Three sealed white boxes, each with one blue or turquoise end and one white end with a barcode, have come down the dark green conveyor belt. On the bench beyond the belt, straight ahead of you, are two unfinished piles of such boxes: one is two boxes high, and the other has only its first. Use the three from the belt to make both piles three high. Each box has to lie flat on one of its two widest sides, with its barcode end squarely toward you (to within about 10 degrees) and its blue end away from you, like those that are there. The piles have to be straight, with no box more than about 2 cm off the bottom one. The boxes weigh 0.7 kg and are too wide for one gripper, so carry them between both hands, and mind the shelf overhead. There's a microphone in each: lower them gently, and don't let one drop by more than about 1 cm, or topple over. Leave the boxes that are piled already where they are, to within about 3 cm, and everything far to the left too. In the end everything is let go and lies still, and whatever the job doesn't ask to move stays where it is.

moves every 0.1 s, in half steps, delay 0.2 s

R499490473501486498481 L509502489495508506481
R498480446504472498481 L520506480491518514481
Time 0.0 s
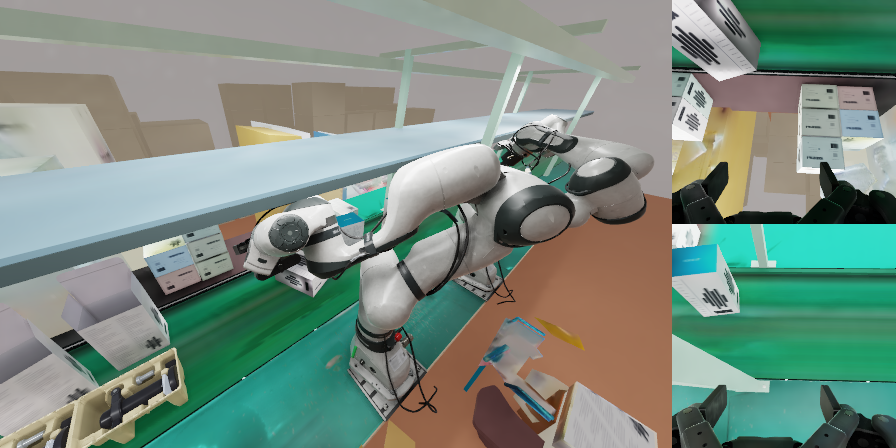C531 R709601535468586539579501562089e698561393 L438604392452556568420504440089e587545348

R493464405506454500484 L534508463488530521484
R486460386507442498493 L543510455483538527493
R470460381507432498500 L548508452480544533500
R457458389510426498500 L553506453480546536500
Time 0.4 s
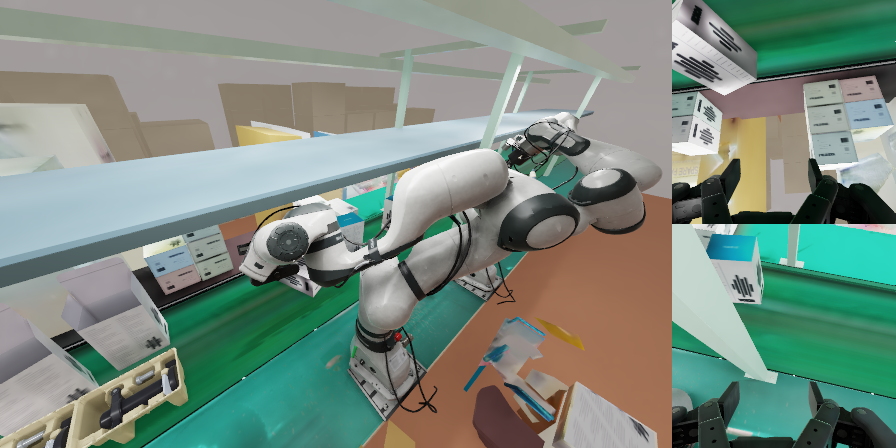C531 R707596518459586531556496583070e701570389 L443605386458556571411486458070e589548347

R440466400511422496500 L553506456481548541500e521522500
R432470407512422495500 L553504458481550544500e517520499
R413478417515424492500e517530499 L552502466484552547500
R404484428519426490500e505520497 L550500469486552548500
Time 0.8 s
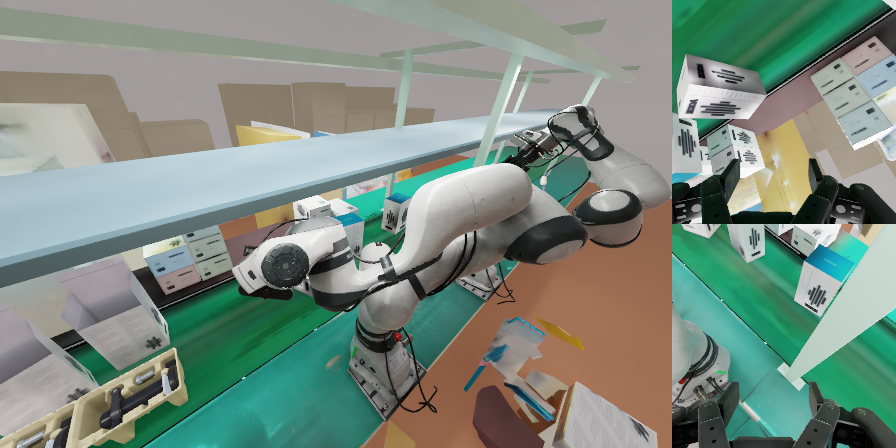C531 R697589499449585515509489599070e705581387 L452606379466556576410459489070e593552345

R394494437522428487500 L545498478488552552500
R390502442522432487500 L542498481488550552500
R386508452524436486500e511528499 L537500487489548553500
R384514461526440485500e504516498 L533500489491546555500e511526468
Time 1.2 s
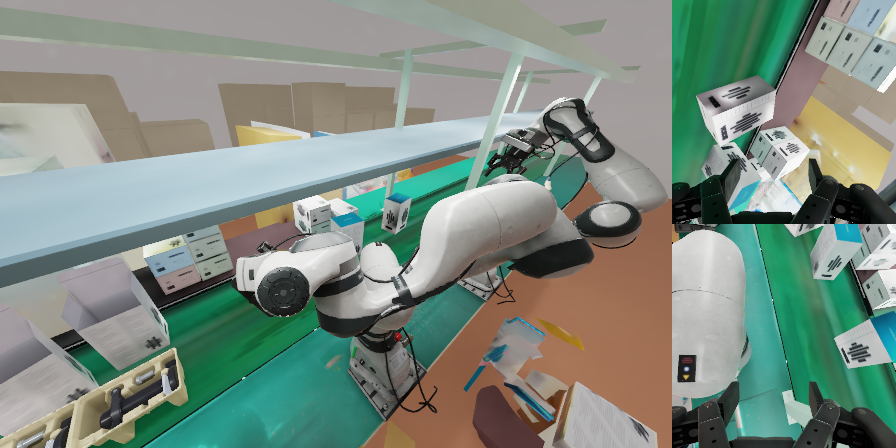C531 R677587484453588499455477586070e708586387 L462606373475553581434429526070e596556340

R382522466528448479500 L528502495493546555500e510526466
R382526466529452480500 L527504496492544556500
R382530466529454480500 L520504501494544557500
R384534468528458482500e524508518 L518504507494542560500
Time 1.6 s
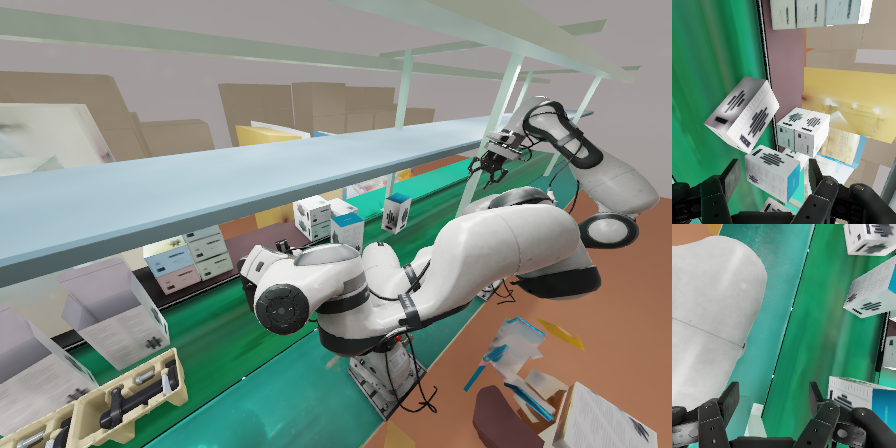C531 R651591475467594499418472549070e712590388 L469606371483550585487413548070e599563332

R384540471528464479500e517496514 L512510510494542560500
R388544472529470480500 L507514511494542563500
R391548471527476483500 L500516516496544564500
R391552469524482486500 L496518520496544564500
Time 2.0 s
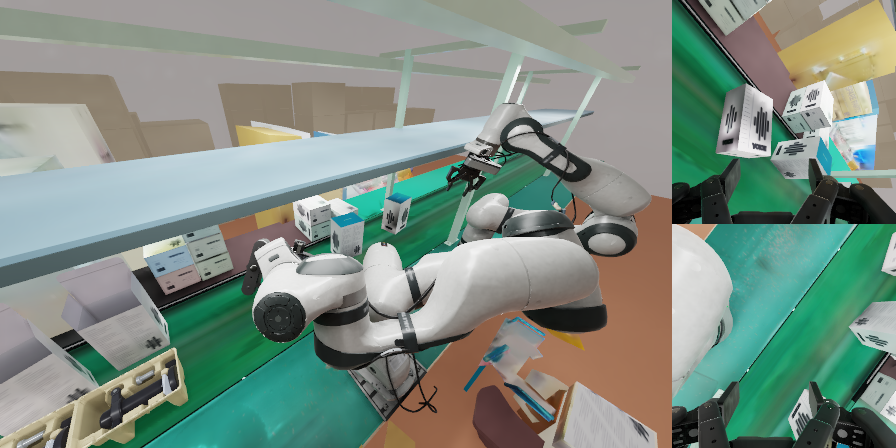C531 R630597469478597510405476521070e716592391 L472607373488548587535420549070e600570323

R397556471522490490500e521454534 L491520524494544566500
R398558472521494494500e513440532 L488522524496542567500
R406556476514502502500 L484524526497544566500
R412556481513510506500 L481526529499544567500e448520428
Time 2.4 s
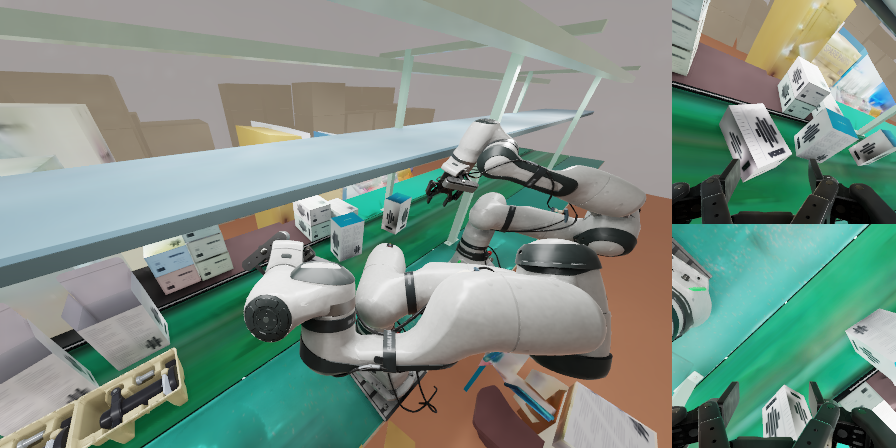C531 R607609462485595526402483506070e716586393 L471611378494546588585456529070e594578307

R416554495513518513500 L475528533499546567500e432512422
R416552498509522521500e465482479 L472530534499544564500
R421548507504528529500e476490485 L469534537499546564500
R423548514502532535500 L465534539501546564500
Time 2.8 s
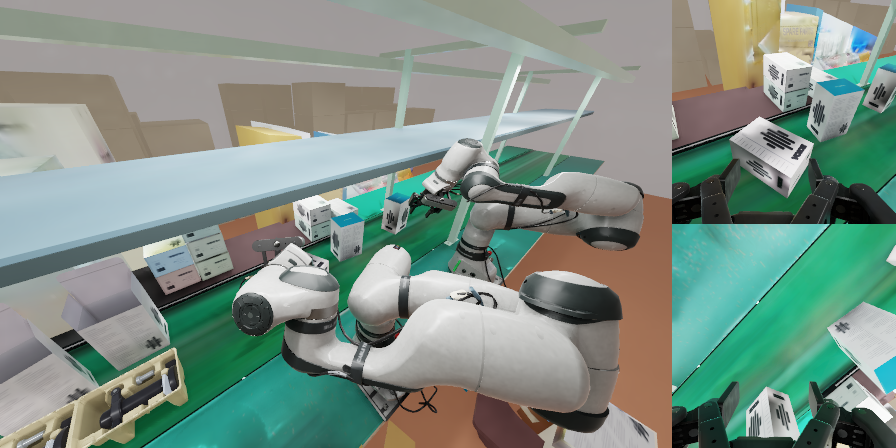C531 R591619460482592535404476514070e713580393 L468616384500546589600498501070e584582294

R424540535501538543500 L464536543503548562500
R422534552503542547500 L463536542503548562500
R419524575503542549500 L463534544504548561500
R417518587502544551500 L463534547505546559500
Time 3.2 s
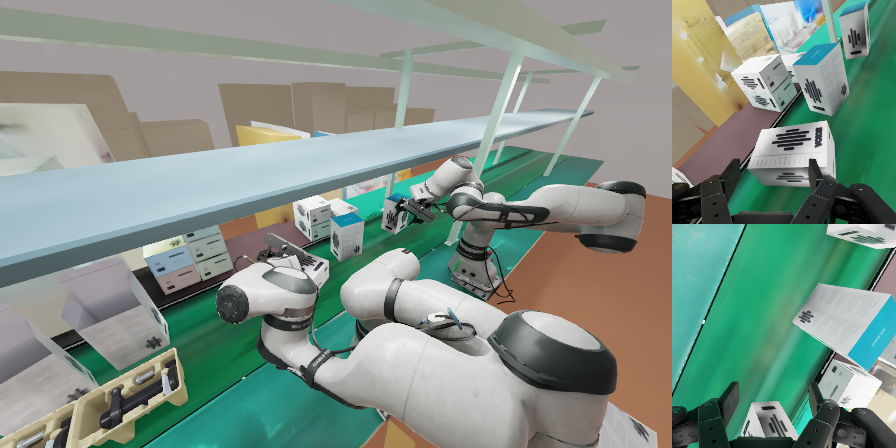C531 R574627466465583544425447539070e704579387 L461624394510548587580549464070e561586279

R433510583501536540500 L471524538505534544500
R448506566502526528500 L480516527504524529500
R471500525501510514500 L491508508501512514500
R492502504 L498504499
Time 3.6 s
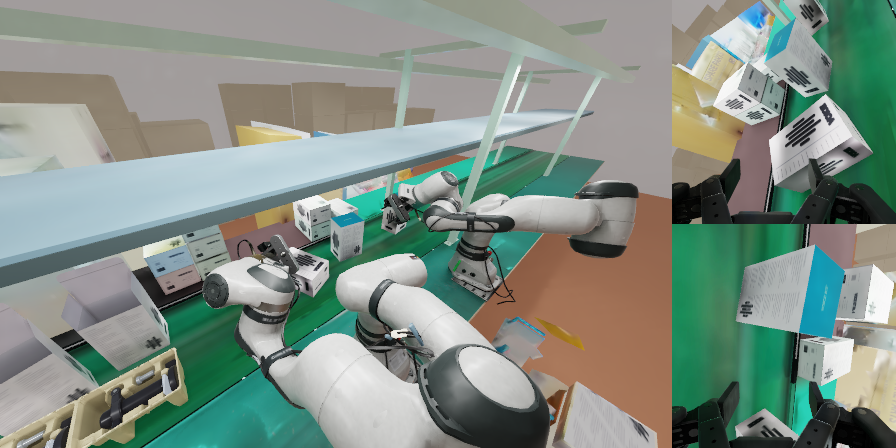C531 R561629481456571555454430554070e689576380 L455629402516549586550571450070e542589273

R502502491
R504502495
hold
hold
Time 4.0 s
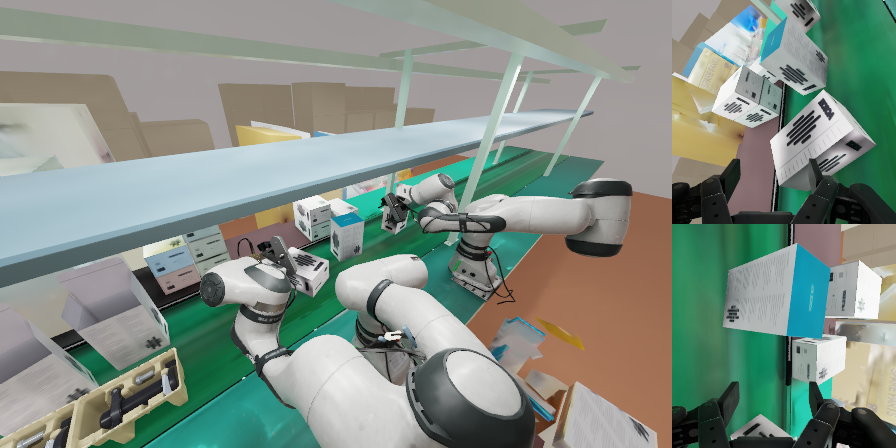C531 R559630483454569556458428554070e684575379 L455629402517549585546572449070e539590272

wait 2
R504498495496504502500 L501508498500508513500
R509498489492506504500 L501518498498516524500
R514500486489508507500 L505528504496524536500
R517504486487510510500 L507534511494530545500
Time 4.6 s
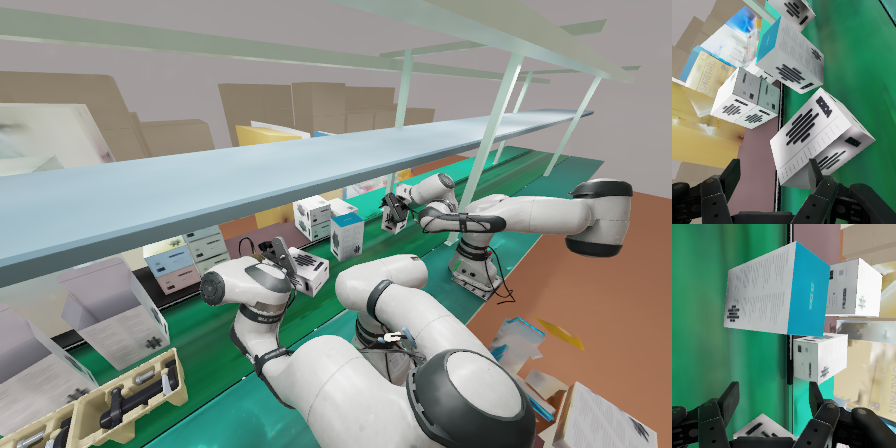C531 R560630483455570556459428557070e684575379 L455630402518551584539575446070e538590272

R518512494485512511500 L512538520496532549500
R513518500484512513500 L515538526499532548500
R507530514484510513500 L523538541499532548500
R503540521486508514500e469464506 L529538550500530550500
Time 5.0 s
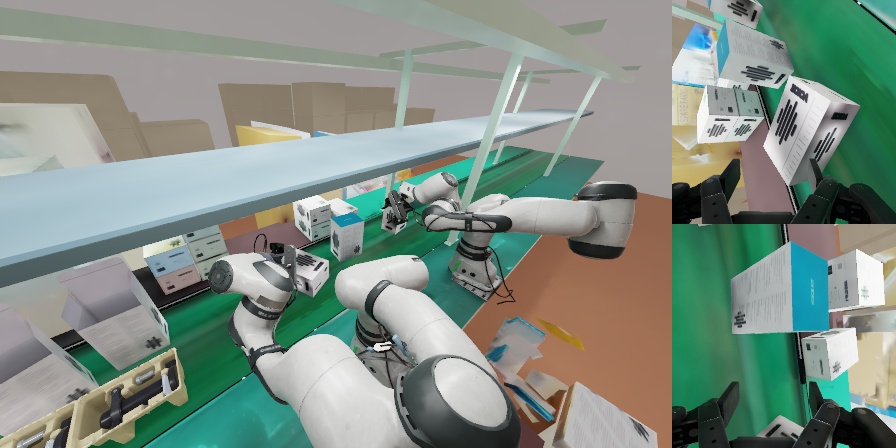C531 R563631481454572552471432568070e687575380 L457638405517561578494579439070e534592271

R497556541485506518500e422422518 L542542574500528550500e453528497
R489568553486504523500 L550550589501524545500e431520502
R479578566486500523500 L558546608503514534500
R468578567488494524500e342546467 L557542613503504521500
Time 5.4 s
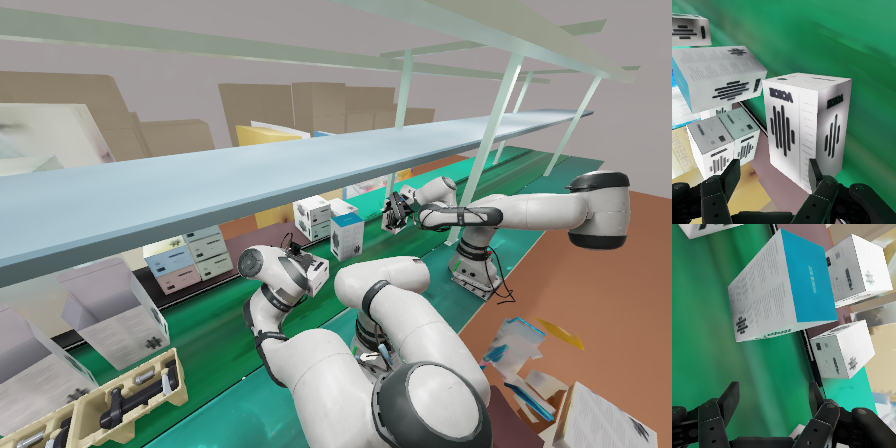C531 R563640486448572547481437575070e680570381 L464645415512566574458571443070e527593272

R461582569490484528500e344602453 L554540613501494508500e315406577
R459584570493478528500e340606470 L555534619503486500500e306468591
R453572565493472528500e336580503 L551536623503474487500e325576581
R453560560492472525500 L560540631504464477500e340636582
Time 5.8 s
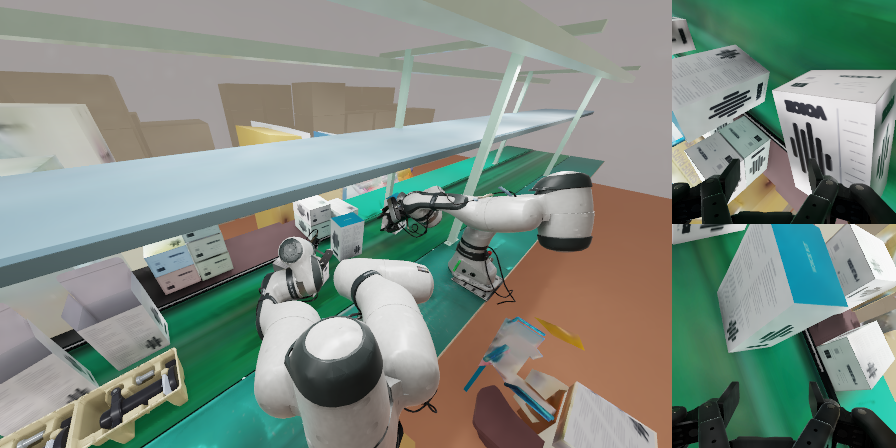C531 R558654497436567537486442580070e653571380 L476653437505566575448566445070e502586280

R463540534493476518500 L562536625503460471500e362636588
R471526520497478513500 L552534622504460470500e374614601
R485512503499488504500e464502522 L533522588504472480500e412570580
R496504499e492496506 L516512547502486491500e455532548
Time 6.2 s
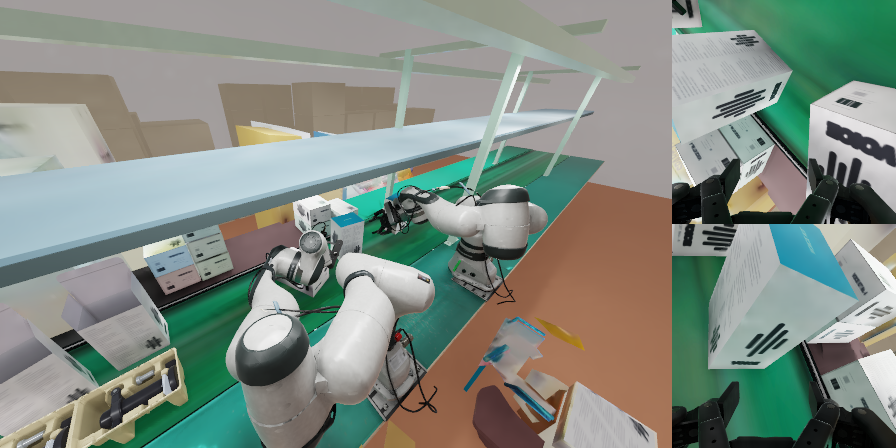C531 R549666508420557519478443579070e624582385 L486659456500566576470572438070e478599292

R502500494 L498502506
R501500493 L489496485
L501498490
L507504501
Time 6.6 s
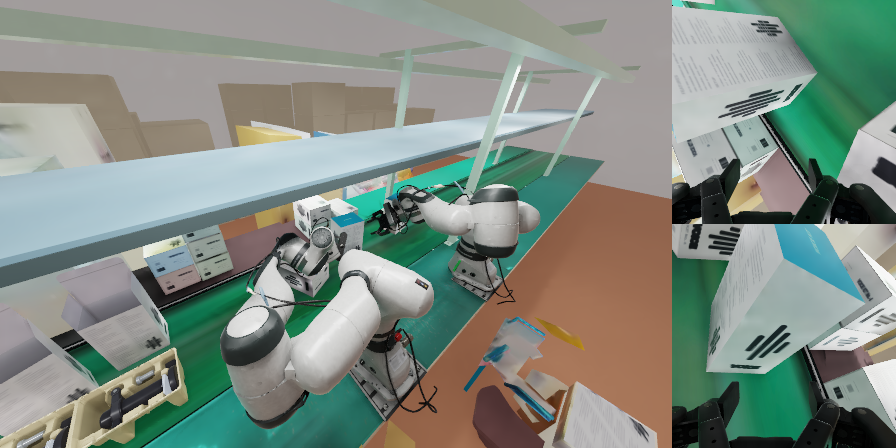C531 R549666508419556518477443579070e620582387 L487660462497565576476574437070e469606300

L505504504
hold
hold
hold
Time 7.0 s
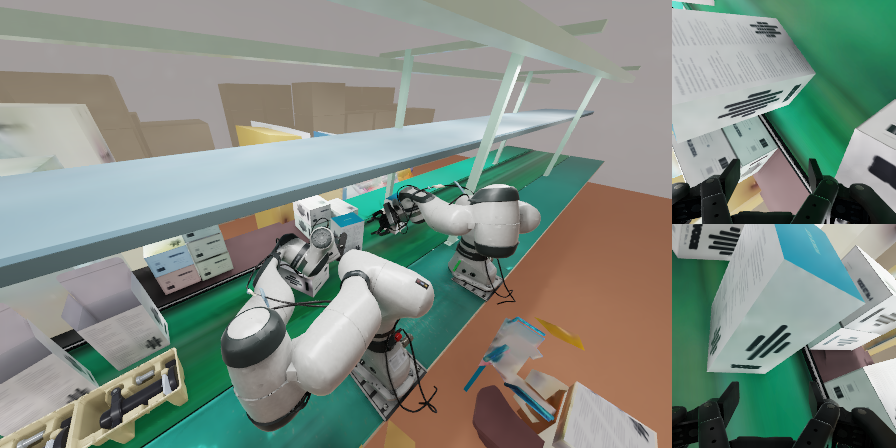C531 R549666508419556518478443579070e621582387 L488660462498565576476574437070e470606299

hold
hold
hold
hold
